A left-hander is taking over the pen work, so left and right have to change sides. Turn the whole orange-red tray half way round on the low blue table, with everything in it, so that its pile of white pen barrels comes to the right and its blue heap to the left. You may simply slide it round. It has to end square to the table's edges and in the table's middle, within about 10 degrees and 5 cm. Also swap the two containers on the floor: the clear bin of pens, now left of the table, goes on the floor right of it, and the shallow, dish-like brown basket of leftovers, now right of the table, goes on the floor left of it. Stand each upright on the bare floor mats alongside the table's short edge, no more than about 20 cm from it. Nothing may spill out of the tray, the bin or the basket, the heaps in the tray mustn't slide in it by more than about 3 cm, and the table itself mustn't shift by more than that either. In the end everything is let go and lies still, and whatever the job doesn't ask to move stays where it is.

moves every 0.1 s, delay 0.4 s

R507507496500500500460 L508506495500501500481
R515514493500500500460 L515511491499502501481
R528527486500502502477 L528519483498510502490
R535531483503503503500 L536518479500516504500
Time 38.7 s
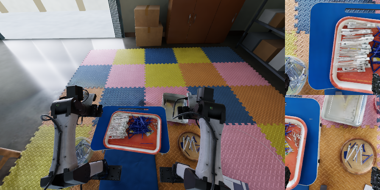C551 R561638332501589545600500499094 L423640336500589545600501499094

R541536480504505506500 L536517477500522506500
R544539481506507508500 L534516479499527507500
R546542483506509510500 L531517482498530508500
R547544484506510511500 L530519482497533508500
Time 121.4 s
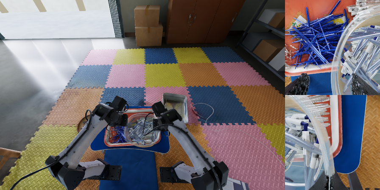C551 R523668323497598522600504497003 L464660327511596525599489497051

R551484511505499512498 L451487493506503503500
R554482508506498513498 L462496494503505502500
R554480508507497512498 L473500496500507501500
R552479508509497512498 L486502496498508500500
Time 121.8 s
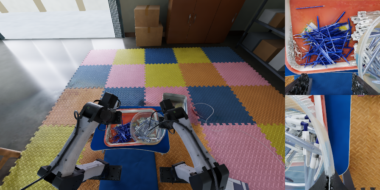C551 R535668327500598521600502492003 L454649328511594534599489501051

R552482508509497511498 L493502496498508499500
R553487503509498511498 L500503496498507498500
R554489499510498510498 L503505496498505498500
R554490495511498509498 L505505496498504498500
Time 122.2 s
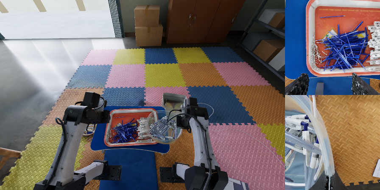C551 R565666325502598518598502483003 L439645328506592539600492503051

R554491494512499509498 L505505496498503498500
R553497495512499508498 L505505496497503497500
R554503496512500507498 L505505496497503497500
R544522500513501506498 L505505496497503497500
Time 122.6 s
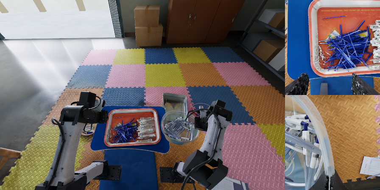C551 R587666321502599516597502477003 L437645328507592540600493500051

R538537504514502505498 L504506497498502498500
R522553511515502504498 L504506497498502498500
R509566516514501504498 L504506497498502498500
R501573520514501503498 L503506497498502498500
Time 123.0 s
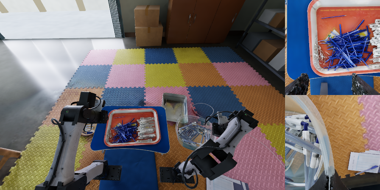C551 R610670312500599514596503473003 L438645328507592539600493499051

R500572524515501502498 L503506497498502498500
R502571526516502500498 L504506497498502498500
R503571528517502500498 L504506497498502498500
R503566528517502500498 L503506497498502498500
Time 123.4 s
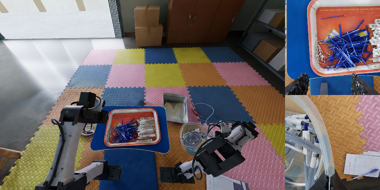C551 R616694306498599512596506472003 L438645328507592539600493498051

R503561528517502500498 L503506497498502498500
R503550528517503500498 L504506497498502498500
R501542527517503500498 L504506497498501498500
R500532526516503501498 L503506497498501498500
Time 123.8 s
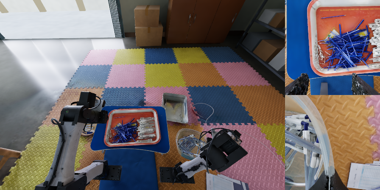C551 R616717306497599512596506472003 L438645328507592539600493498051

R497526525515503502498 L503506497498501498500
R495519524515503504498 L503506497498501498500
R492515522514502505498 L504506497498501498500
R490510521513503506498 L503506497498501498500
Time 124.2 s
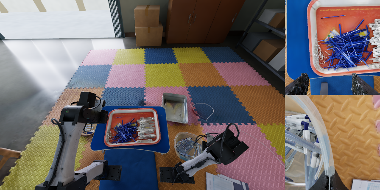C551 R617736306500599514596504472003 L438645328507592539600493498051

R490509518512503505498 L503506497498501498500
R491508516510503505498 L504506497498501498500
R491507514509503505498 L503506497498501498500
R492506513508503504498 L503506497498501498500
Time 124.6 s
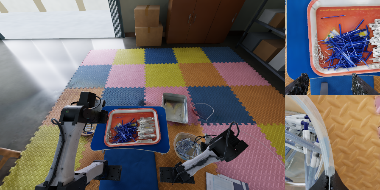C551 R618743308501599517596504473003 L438645328507592539600493498051

R492504512508503504498 L503506497498501498500
R493504512508503504498 L503506497498501498500
R493503512508503504498 L503506497498501498500
R493503511508503504498 L503506497498501498500
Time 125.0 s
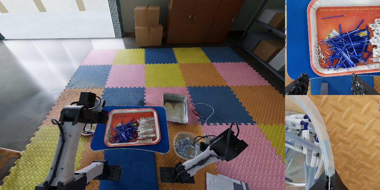C551 R617744309500598520596506473003 L438645328507592539600493498051

R493503511507503504498 L502504498
R493503511507503504498 L501502499
R493503511507503504498
R493503511507503504498
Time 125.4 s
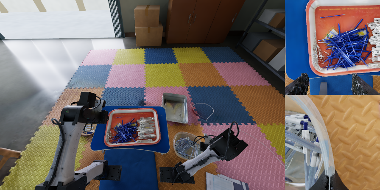C551 R617744309500598520596506473003 L438645327509592538600491498051

R493503511507503504498
R493502510507503503498
R495501509506503503498
R496499508505502502498
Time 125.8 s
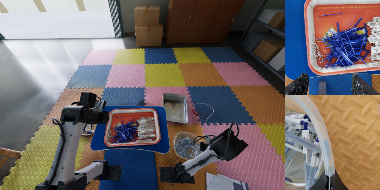C551 R617745309499598520596506473003 L439646327510592538600491497051

R497498507504501502498
R498497507504501501498
R498497506504501501498
R498497506504501501498
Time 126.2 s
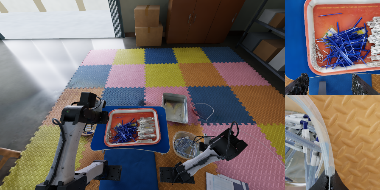C551 R616746310498597523595508471004 L439646327510592537600491497051

R498497506504501501498
R498497506503501501498
R498497506503501501498
R498497506503500501498
R498497506503501501498
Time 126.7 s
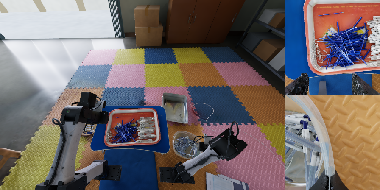C551 R616746311498597523595509471004 L439646327510592537600491497051

R498497506503501501498
R498497506503501501498
R498497506503500501498
R499497506503500501540
R499497506503500501540
R498497505503500501535
R498497505503500501511
R498498504502499501506
R497498503
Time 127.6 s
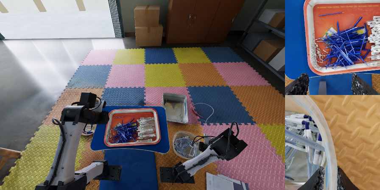C551 R616746311498597524595509471041 L439646327510592537600491497051

R497498503
R497498503
R497491501
R498484499
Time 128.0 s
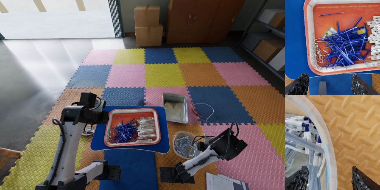C551 R616746311499597525595509470052 L439646327510592537600491497051

R499469495
R500454492
R502439493
R503435491
R503440493501499503500
R504444497501498503500
R502452498500498504500
R500458498500498504500
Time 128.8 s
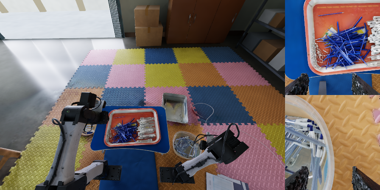C551 R618732310501597526595507470053 L439646327510592537600491497051

R499466497500498503500
R498471496501498502500
R498477496
R500479497
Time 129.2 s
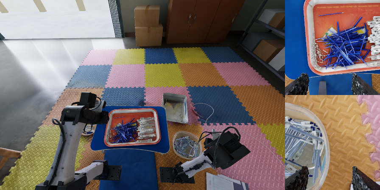C551 R621721311500597526595508470053 L439646327510592537600491497051

R502481499
R503481499502498499500
R504481500503499499500
R504481500503499499500
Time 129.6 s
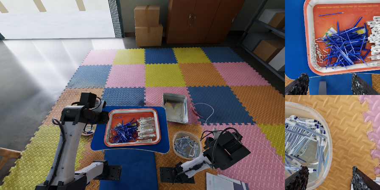C551 R620718310497597524595510470053 L439646327510592537600491497051

R504482500503499499500
R503482500503499498500
R504482500503499498500
R503482500503498498500
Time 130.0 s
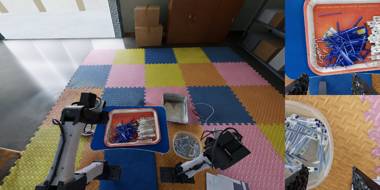C551 R620717310497597524595511470053 L439646327510592537600491497051

R503482500503499498500
R503482500503499498500
R503482500503499498500
R503482500503499498500
R503482500503499499500
R503485500502498499500
R502491500
R500495500
R499496500
R500496500
